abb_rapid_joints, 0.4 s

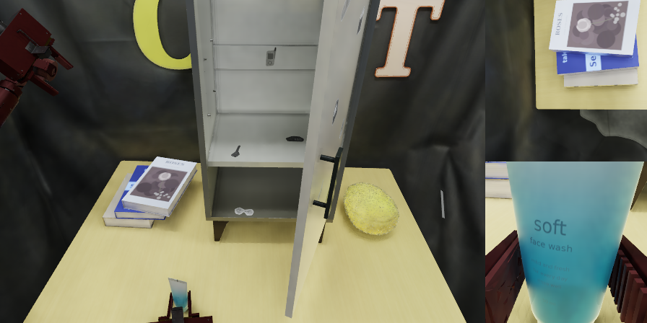R joints 0 47 -4 -94 30 -23 29, 469 -72 43, 35 93 -8, 94 -35 -1, 38. L joints -69 47 -41 -112 -109 128 -36, 342 397 501, 55 1 -83, -52 -78 -36, 92. Camera 381 -604 850, 37 72 -58, 89 -46 0
T_ROB_R: MoveAbsJ [0.1,46.9,-4.4,-93.8,29.5,-22.9,28.9], vmax, fine, tool0;
T_ROB_R: g_MoveTo 38.4;
T_ROB_L: MoveAbsJ [-68.9,46.8,-40.7,-111.8,-108.7,128.3,-36.5], vmax, fine, tool0;
T_ROB_L: g_MoveTo 92.0;

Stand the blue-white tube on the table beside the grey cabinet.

T_ROB_R: g_MoveTo 61.5;
